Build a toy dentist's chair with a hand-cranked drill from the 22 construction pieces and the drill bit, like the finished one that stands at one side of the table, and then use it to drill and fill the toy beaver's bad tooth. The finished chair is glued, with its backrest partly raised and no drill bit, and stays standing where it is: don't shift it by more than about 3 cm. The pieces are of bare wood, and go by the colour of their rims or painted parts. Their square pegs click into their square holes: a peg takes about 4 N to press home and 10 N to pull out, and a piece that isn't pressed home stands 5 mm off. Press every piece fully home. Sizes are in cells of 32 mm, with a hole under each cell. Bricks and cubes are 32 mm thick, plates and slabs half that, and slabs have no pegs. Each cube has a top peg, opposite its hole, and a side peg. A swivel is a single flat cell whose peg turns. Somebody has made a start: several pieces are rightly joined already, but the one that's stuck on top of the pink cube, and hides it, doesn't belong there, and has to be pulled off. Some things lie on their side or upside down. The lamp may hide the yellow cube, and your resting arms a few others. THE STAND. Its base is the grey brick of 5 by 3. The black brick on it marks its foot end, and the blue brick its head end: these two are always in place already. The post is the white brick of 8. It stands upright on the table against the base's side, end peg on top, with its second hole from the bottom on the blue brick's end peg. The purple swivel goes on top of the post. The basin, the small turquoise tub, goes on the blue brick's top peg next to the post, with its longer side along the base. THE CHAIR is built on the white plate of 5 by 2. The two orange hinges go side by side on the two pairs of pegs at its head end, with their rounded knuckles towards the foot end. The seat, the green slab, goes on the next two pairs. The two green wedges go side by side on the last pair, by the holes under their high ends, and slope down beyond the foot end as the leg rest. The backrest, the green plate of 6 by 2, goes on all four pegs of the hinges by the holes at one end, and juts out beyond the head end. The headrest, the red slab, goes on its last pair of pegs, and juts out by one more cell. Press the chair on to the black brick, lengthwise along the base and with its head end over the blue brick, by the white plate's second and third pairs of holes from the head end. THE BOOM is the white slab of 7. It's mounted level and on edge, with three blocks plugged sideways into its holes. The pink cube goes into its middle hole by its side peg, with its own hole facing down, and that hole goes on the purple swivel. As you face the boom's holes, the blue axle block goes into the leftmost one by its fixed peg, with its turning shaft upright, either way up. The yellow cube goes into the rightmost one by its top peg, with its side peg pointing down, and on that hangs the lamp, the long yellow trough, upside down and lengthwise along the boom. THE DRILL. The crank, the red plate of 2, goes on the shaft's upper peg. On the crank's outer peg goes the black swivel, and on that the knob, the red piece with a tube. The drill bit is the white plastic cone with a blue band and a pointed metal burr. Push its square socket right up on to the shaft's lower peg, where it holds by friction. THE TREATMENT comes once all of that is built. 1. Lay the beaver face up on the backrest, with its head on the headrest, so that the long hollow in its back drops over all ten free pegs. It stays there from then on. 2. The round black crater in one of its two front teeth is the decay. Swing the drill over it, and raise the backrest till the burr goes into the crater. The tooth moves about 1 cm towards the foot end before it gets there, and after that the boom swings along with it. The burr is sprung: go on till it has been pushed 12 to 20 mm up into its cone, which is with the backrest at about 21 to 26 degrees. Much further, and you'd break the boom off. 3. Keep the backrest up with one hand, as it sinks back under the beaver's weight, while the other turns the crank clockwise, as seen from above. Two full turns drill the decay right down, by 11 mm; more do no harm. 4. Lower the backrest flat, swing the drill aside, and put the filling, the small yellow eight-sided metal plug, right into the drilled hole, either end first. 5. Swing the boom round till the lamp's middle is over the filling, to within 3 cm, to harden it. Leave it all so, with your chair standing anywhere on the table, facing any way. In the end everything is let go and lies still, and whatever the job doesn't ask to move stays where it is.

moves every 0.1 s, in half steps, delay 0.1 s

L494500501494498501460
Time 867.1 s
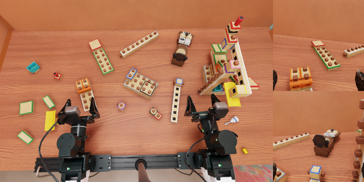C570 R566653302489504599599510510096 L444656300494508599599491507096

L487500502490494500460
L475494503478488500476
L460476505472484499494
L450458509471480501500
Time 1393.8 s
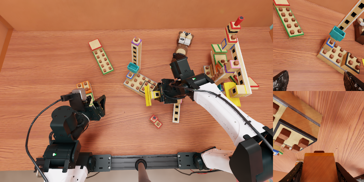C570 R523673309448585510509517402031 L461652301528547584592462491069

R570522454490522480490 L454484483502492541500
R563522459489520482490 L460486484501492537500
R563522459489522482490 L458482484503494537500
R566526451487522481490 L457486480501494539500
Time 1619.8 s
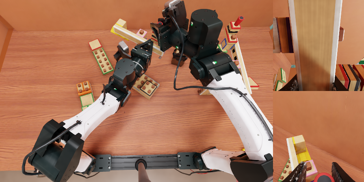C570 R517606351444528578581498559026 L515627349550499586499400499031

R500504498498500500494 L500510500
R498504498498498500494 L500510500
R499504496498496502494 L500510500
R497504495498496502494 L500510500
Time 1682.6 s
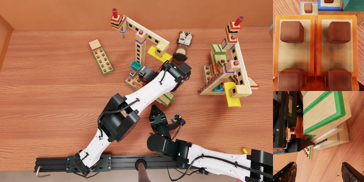C570 R521674294483532593529592473050 L514681325463588530561498579063

L488620445466496508490
L488616445465496512490
L490616447464496516490
L489616449464494520490
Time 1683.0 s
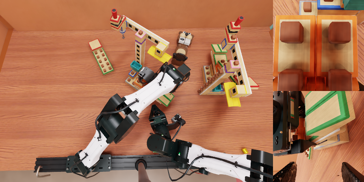C570 R521674294483532593529592473050 L514682324464588532561496579063

L493616452461494521490
L494614456461494521490
L494614456460494517490
L492612456457494512490
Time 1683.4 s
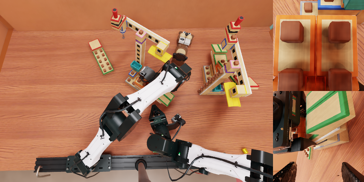C570 R521674294483532593529592473050 L514682325461587529560500580063

L492612456458496506490
L490612455457496502490
L491614451461498503490
L490614447464498506490
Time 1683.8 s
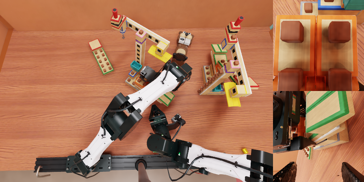C570 R521674294483532593529592473050 L514682325460587529560501580063

L489614449464498507490
L489614449462498507490
L491614450462498509490
L491614450462498509490
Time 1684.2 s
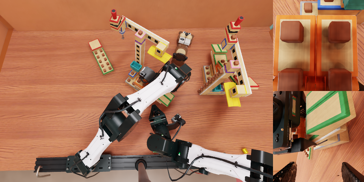C570 R521674294483532593529592473050 L514682324461587530560499580063

L491614451462498509490
L491614451462498509490
L491614451462498509490
L491614451462498509490
L491594460468498508490
L494574468475498505490
L497556475481500505490
L497538483487500504490
L497518493493500503490
L498500502500502502490
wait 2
L500502500498500500528
L500502500498500500528
L502502502500500500522
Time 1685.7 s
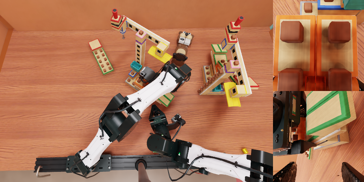C570 R521674294483532593529592473050 L514682324461587530561500579078

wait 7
L504496499
L507492497
L516474493
L523458488
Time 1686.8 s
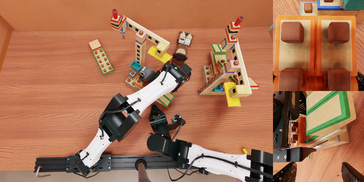C570 R521674294483532593529592473050 L514681324461587530561500579089

L539448485508504491500
L550454481511508486500
L553450477516514481500
L557428480524518472500
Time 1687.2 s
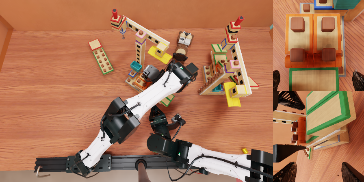C570 R521674294483532593529592473050 L519674322465587534563496577089

L550414475528522469500
L540418469526524472500
L531428467524526478500
L527436464524526482500
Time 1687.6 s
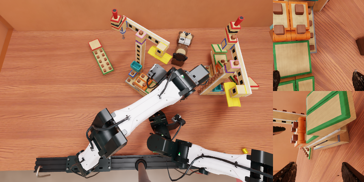C570 R521674294483532593529592473050 L530659320489585552566467568089

L509434471520526490500
L494428478518526493500
L470430496511524504500
L454436506506522513500
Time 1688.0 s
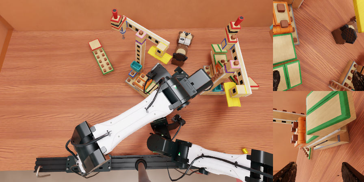C570 R521674294483532593529592473050 L532645317506578563568451554089

L451450513501520518500
L445446520499518518500
L445434520497520514500
L448428517498520510500
